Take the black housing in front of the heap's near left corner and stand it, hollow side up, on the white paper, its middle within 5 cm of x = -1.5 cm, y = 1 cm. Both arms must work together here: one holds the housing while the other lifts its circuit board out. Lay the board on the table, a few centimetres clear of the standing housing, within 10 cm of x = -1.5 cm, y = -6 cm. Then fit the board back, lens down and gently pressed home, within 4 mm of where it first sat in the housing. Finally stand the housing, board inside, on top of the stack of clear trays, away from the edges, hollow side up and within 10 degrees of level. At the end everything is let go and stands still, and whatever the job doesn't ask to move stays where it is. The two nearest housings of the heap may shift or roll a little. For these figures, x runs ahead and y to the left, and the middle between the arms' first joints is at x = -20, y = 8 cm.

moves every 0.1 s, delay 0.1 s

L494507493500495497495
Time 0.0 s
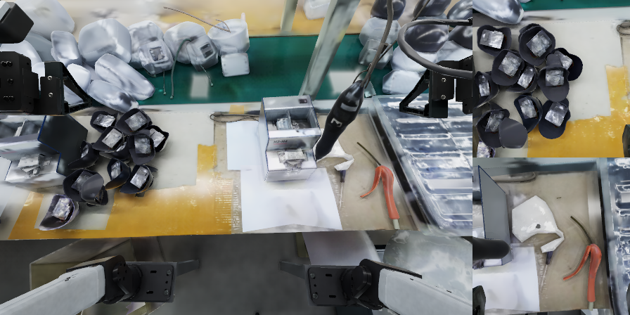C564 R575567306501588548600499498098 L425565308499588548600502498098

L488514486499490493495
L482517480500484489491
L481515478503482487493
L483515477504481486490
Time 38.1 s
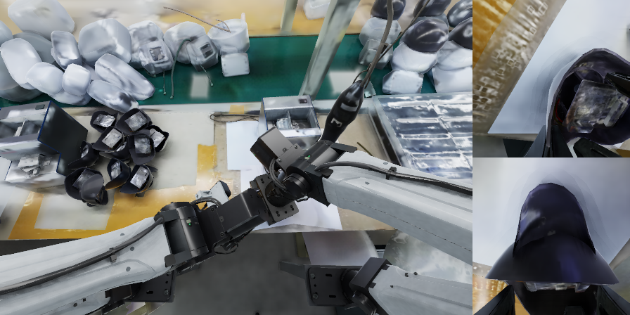C564 R510631280474597496538506408059 L507632272542588524569453555003

R494474512506501505516
R494482512504501503527
R494489511502501501520
R494499505501501501509
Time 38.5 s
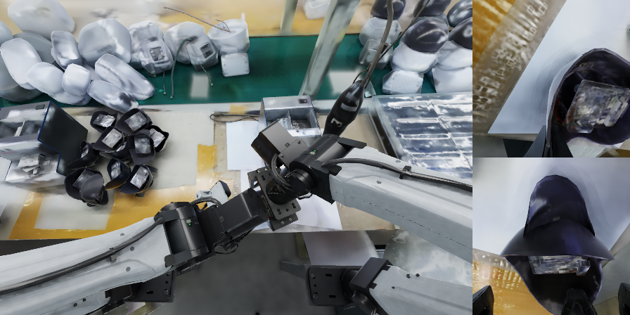C564 R510627281474596497538507408091 L507632272542588524569453555003

R495507498500502500500
R493509495497501501500
R491511493494501502500
R490513494494501502500
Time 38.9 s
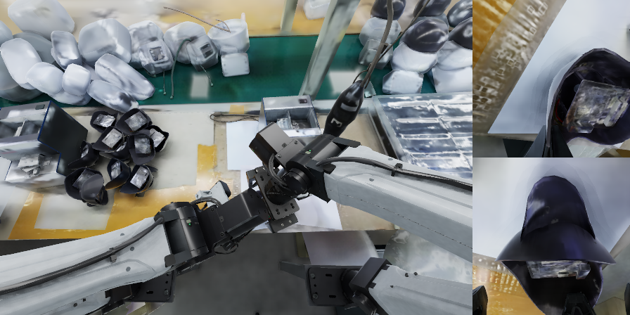C564 R510629280475597495538504407095 L507632272542588524569453555003

R490513495495501501500
R491513495495502501500
R492512495495502500500
R493508496496502501500
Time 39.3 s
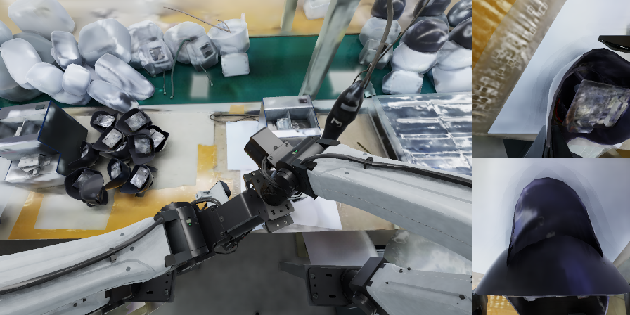C564 R509634280477597490538499407095 L507632272542588524569453555003

R495504499499501501500
R497501503
R499501506502501501500
R501501508503501500500
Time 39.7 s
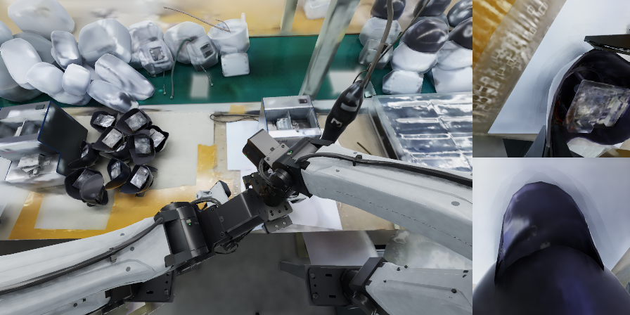C564 R509636279478597488538497407095 L507632272542588524569453555003

R501501507503500500500
R500501507503501501500
R500501506
R499501505
R500501504
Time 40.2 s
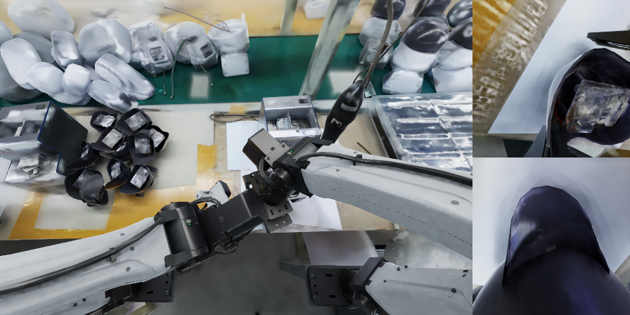C564 R509636280479597489538498407095 L507632272542588524569453555003

R499500504
R500500503
hold
hold
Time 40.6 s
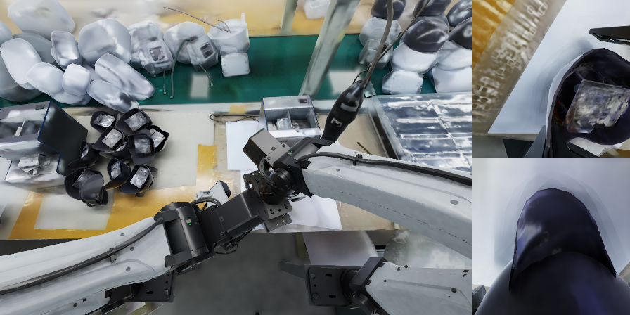C564 R509636281478597490537499407095 L507632272542588524569453555003

hold
hold
R500499500500500500495
R500499500500500500495
R500499500500500500490
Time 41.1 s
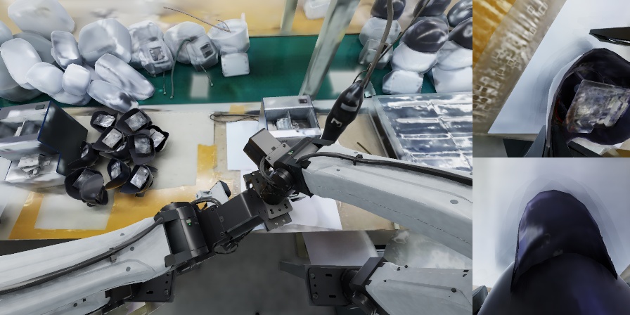C564 R509636281478597490537499407092 L507632272542588524569453555003

R500499500500500500490
R500499500500500500490
R500499500500500500490
R499499501501500500490
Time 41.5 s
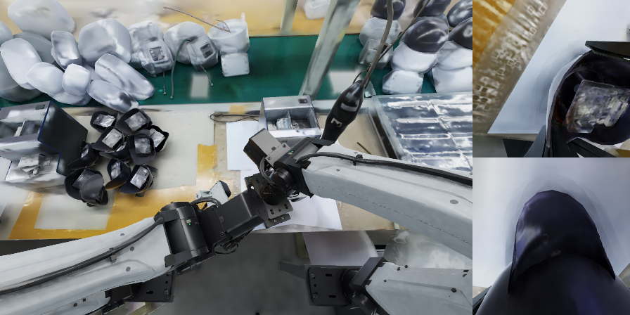C564 R509636280478597490537499407080 L507632272542588524569453555003

R499499501501500500490
R499499501501500500495
R499499501501500500495
R499499501501500500495
